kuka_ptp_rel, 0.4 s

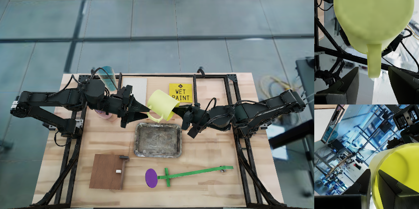R joints 18 72 67 -10 38 -124, -8 -65 369, 37 91 -19, -58 39 72, 7. L joints -3 75 77 -12 9 -105, -47 40 421, -19 -97 -15, 24 -20 95, 34. Camera -300 -7 1038, 42 1 -91, 0 -100 -1

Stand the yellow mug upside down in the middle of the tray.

R: GRIP(0.0)
L: PTP_REL {A1 -0.24, A2 1.44, A3 0.68, A4 0.78, A5 -0.24, A6 -0.04}
L: GRIP(35.5)
